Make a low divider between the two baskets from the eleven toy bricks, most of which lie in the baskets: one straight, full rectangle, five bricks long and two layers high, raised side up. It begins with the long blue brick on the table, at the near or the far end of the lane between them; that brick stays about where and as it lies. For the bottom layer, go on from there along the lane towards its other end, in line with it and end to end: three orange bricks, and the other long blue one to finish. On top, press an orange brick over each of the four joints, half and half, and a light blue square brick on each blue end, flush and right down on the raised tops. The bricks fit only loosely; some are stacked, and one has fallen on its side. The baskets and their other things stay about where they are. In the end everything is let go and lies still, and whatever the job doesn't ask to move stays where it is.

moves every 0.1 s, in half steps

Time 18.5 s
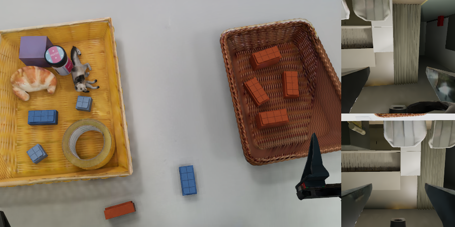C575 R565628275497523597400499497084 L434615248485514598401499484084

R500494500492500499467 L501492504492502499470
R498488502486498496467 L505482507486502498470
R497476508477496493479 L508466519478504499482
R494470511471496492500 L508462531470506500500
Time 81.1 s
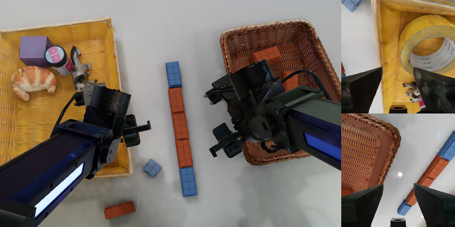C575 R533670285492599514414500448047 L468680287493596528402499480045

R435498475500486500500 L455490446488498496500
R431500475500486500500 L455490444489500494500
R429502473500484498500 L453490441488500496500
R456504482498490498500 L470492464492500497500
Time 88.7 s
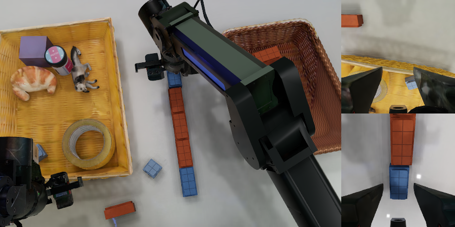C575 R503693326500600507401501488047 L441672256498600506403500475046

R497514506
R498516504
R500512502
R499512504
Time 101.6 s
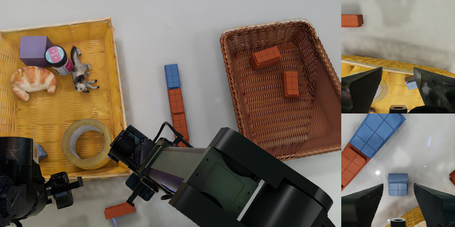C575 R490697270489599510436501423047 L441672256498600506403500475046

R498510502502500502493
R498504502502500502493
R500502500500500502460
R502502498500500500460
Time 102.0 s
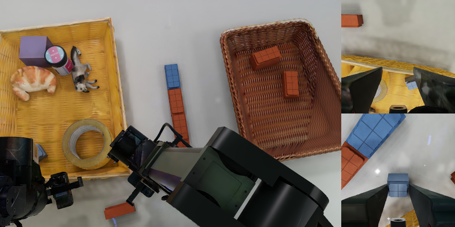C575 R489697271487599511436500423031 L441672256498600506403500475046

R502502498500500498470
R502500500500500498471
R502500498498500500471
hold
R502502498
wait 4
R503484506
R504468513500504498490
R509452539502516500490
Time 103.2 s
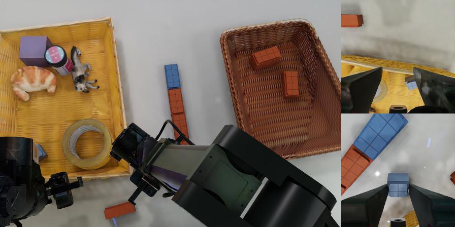C575 R491695271489599509435500424031 L441672256498600506403500475046

R506446565504526502490
R512454582504532502490
R516466581502532500490
R514478562502526500490
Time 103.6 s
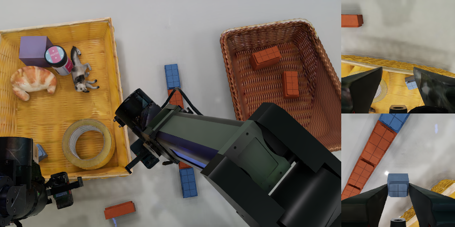C575 R493688285489599513422500437031 L441672256498600506403500475046

R514486562502526500490
R516490567500528500490
R514490562502526500490
R514492562502528500490
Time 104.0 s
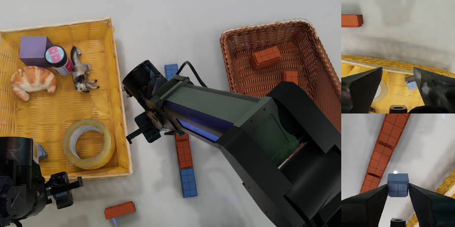C575 R496686296491599514413499450031 L441672256498600506403500475046

R514496566500530498490
R514498562500526498490
R518498563502526498490
R516500567502530500490
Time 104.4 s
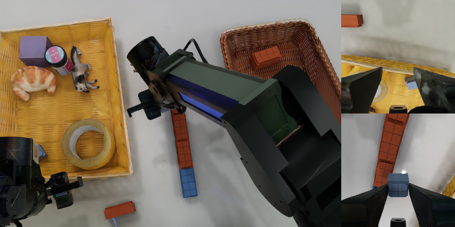C575 R498686308494599514406499465031 L441672256498600506403500475046

R516500563502526500490
R517500557502524498490
R512502550500522498490
R512502548502522498490
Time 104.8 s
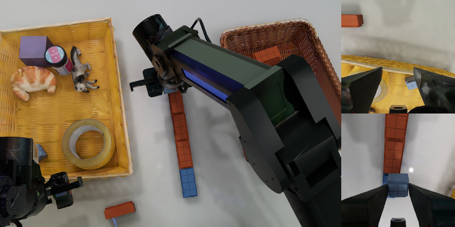C575 R500687318496599515402499479031 L441672256498600506403500475046

R510500530502514498490
R507502525502512498490
R505504525502510498490
R507504527502512498490
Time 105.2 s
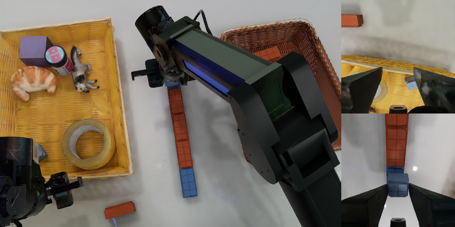C575 R501688322497599515401499485031 L441672256498600506403500475046

R507502523502510498490
R504500519502508498490
R502504516
R502506516
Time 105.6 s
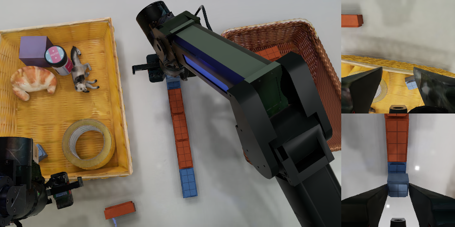C575 R502689325498599515401499489031 L441672256498600506403500475046

R502506518
R502504518
R500500512
R501498508
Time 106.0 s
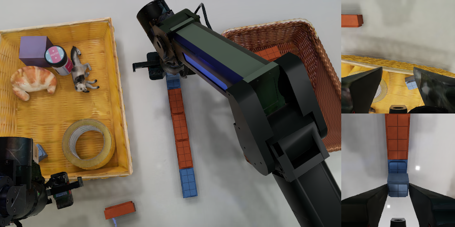C575 R502690327498599515401499489031 L441672256498600506403500475046

R501498506
R501498506
R501498506
R501498506
R499498506
R499498504
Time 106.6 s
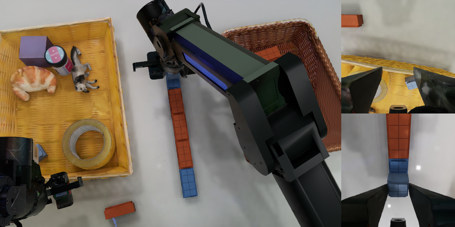C575 R502690327498599516401500489031 L441672256498600506403500475046

R498498504
hold
hold
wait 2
R500500502 L521494497494500499500
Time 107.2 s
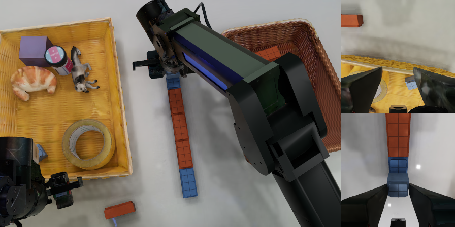C575 R502690328498599516401500490031 L441672256498600506403500476046

R499500506 L539488491490500497500
R499500506 L560488486486500496534
R501502504 L573492479484500496534
R504502502 L565494482484498496521
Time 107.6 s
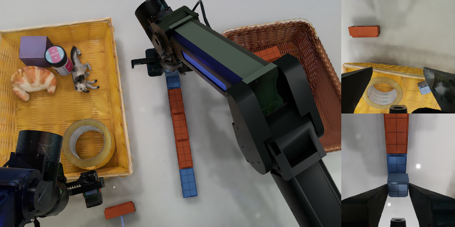C575 R501690329498599517401500490031 L452669254500600499402500478077

R504502502 L563510478482496496500
R504502502 L565524478482496496500
R504500502 L574530477482498496500
R504500502 L546520486488498496500
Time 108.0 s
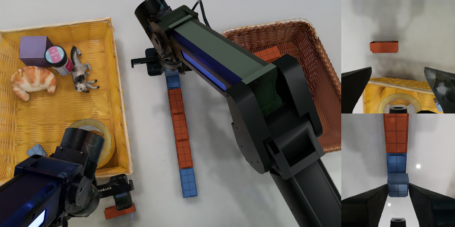C575 R501690329498599517401500490031 L465673251502599489402500478079

R504502502 L536532488490498497500
R504502501 L532548490490498499500
R504502501 L536552488492498499500
L527546495
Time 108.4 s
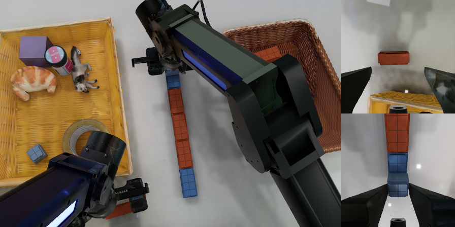C575 R502690329498599516401500490031 L470681249503599483403499478079

L514540500498498498500
L508536499
L508526499
R500502500 L506522499
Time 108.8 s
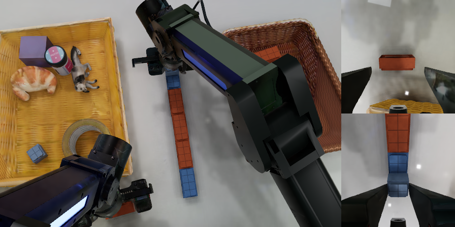C575 R502690329499599516401500490031 L472686249504598483403500477079

L504520501
L502520498
L502514498
L502508498
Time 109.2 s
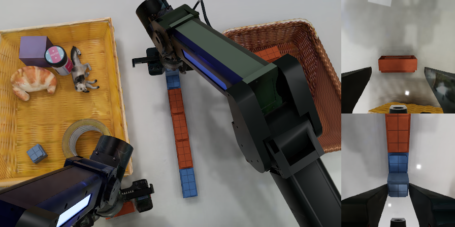C575 R502690329499599516401500490031 L472689249504599483403500477079

R500504500 L502504498
R500506500 L502504498
R500506500 L500504498
R500510500
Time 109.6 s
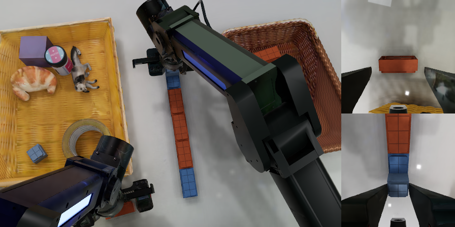C575 R502691329499599516401500490031 L472689249504598483403500477079

R500512500
R500508500
hold
hold
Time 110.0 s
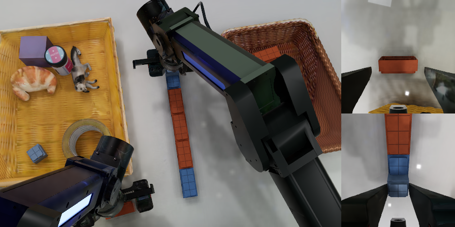C575 R502692330498599517401500490031 L472689248504598483403500477079

hold
R500502498500500502517 L500512500
R500500498500500502517 L500526500
R500500498500500500515 L500532500
R498496502 L502532502
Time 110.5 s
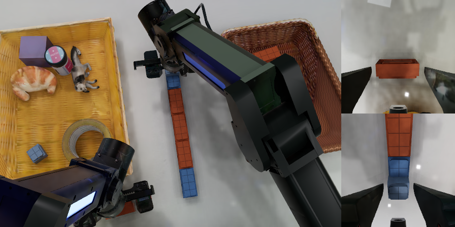C575 R502693329498599516401500490047 L472694248504598482403500477079

R498476502 L501524504
R500458502 L501518504
R516440498 L502510502500500500493
R535432496498502500500 L500504500500500500493
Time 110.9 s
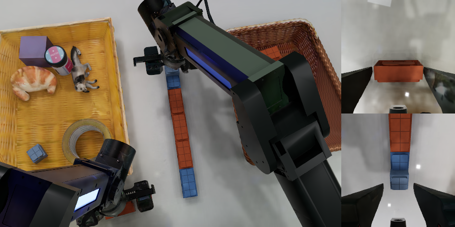C575 R504686329498599516401500490047 L472697249504598483403500477075

R534448498 L500500500500500500495
R549468494496502499500 L500500500500500500460
R561484484494502499500 L500500498500500500460
R568484489496504501500 L500500498500500500460
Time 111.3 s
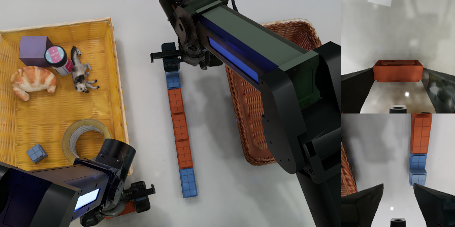C575 R514681327500599512400501492047 L472697249504598483403500477063

R569484495498504502500 L500500500500500500460
R569486495498504502500 L500500500500500500460
R568490493496504501500
R569494493
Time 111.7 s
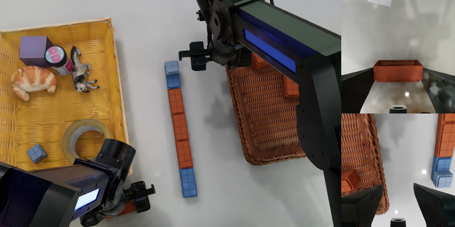C575 R528679325500600509400501496047 L472697249504598483403500477063

R570494491498502502500
R568494493498504502500
R568496493496504501500
R570498491496504501500
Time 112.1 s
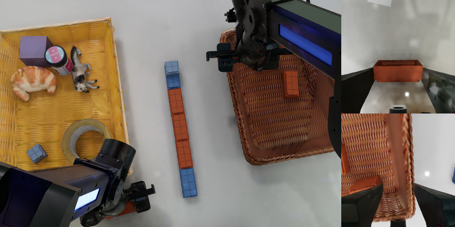C575 R542680323500600506400501499047 L472697249504598483403500477063

R570500491
R570500491496502501500
R569502493496502501500
R568504489496504501500
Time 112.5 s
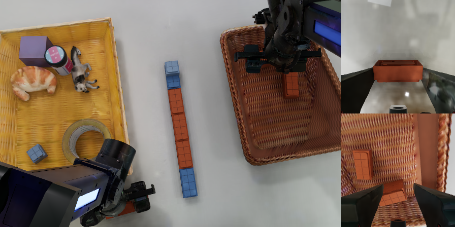C575 R556681321501600503400501502047 L472697249504598483403500477063

R564508488
R556508491498502502500
R545506496498502502500
R529506496
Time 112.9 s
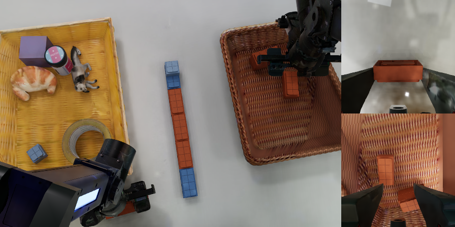C575 R567683319501600501400501504047 L472697249504598483403500477063

R521510495
R517512496
R517514496498500502500
R513514496
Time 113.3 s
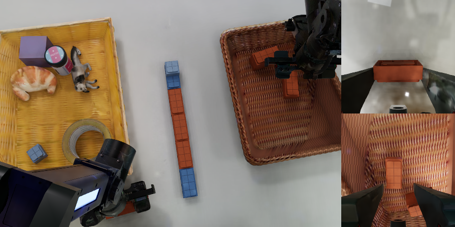C575 R571685318501600500400501504047 L472697249504598483403500477063

R510510497
R506504501
R504508501
R502512500500502500500
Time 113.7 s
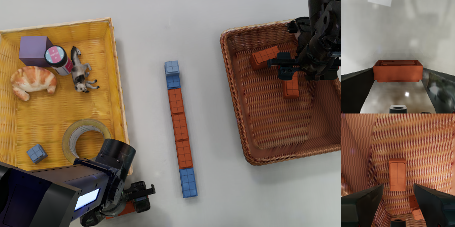C575 R573686318501600499400501504047 L472697249504598483403500477063

R502516500
R502510500
hold
hold
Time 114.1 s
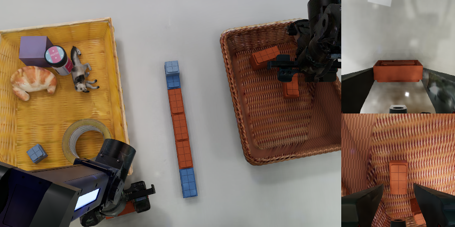C575 R573688318501600499400501505047 L472697249504598483403500477063

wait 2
R498512502
R498522502
R498522500
R498518500
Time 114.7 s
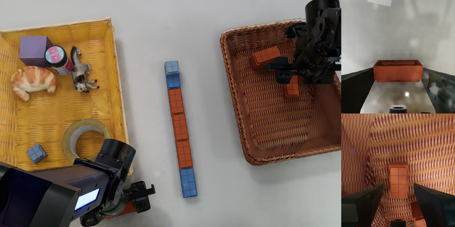C575 R573691318501600499400501505047 L472697249504598483403500477063

R500514502
R498516502
R498516502
R500516502
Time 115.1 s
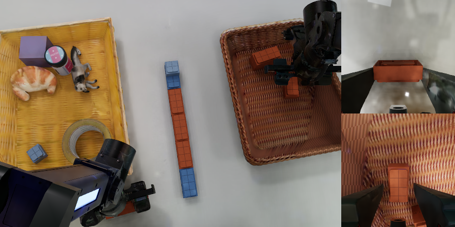C575 R573694318501600499400501505047 L472697249504598483403500477063

R498514500
R498508500500500502493
R498504502500500502493
R500502500500500500460
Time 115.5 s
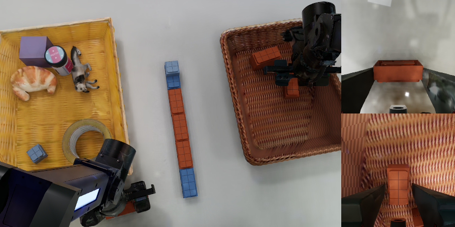C575 R573696318501600499400501505036 L472697249504598483403500477063

R500502500500500500460
R500502498500500500470
R498502498500500500470
R498502498500500500470
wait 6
R496482498 L500496500504504499490
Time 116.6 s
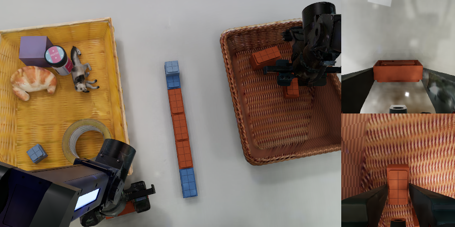C575 R573696318501600500400501505031 L472697248504598483403500477063

R492462499 L500492500509508495490
R474442499498498500490 L500492502517514492490
R459430503 L503492510524518489490
R460442501500496500490 L504494513521518491490
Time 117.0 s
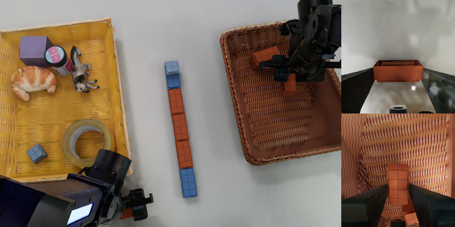C575 R568687318500600499400500503031 L471696247507599490401505484063

R452454498 L504494515521518491490
R442460495500496500490 L504494515523518491490
R432458495 L502494512524518489490
R428464499500496500490 L504494515526520489490
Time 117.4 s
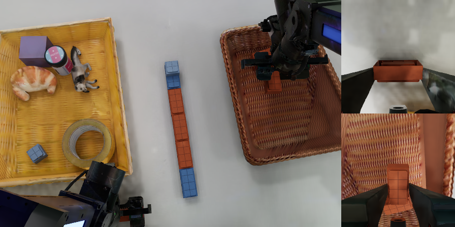C575 R556681317500600499400500500031 L471696246511599500401511495063

R430470499500496500490 L504494519528520489490
R429472501 L505494521528520489490
R427474501502496500490 L505494523528520487490
R425478502 L505496525530522488490
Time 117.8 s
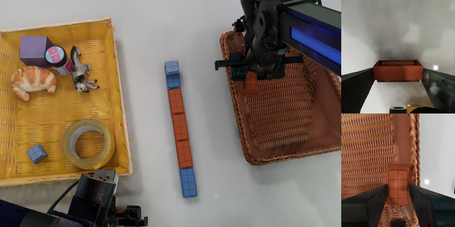C575 R542678316500600499400500497031 L471695245518598509402518507063

R425482500502496500490 L505496527532522488490
R423492500 L506496529534522490490
R426500496500496500490 L506496531534522490490
R428502497 L504496529532520490490
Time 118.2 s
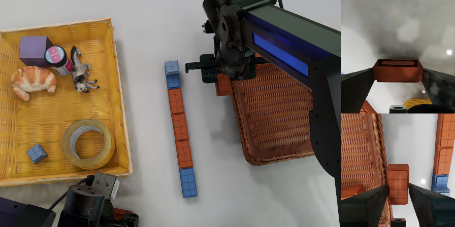C575 R528678316500600500400500494031 L472695246527594521405523522063

R428504499500496500490 L503496523530520490490
R426508498 L502496516530520490490
R428510497500496498490 L502498514527520491490
R430518495 L502498512529522492490
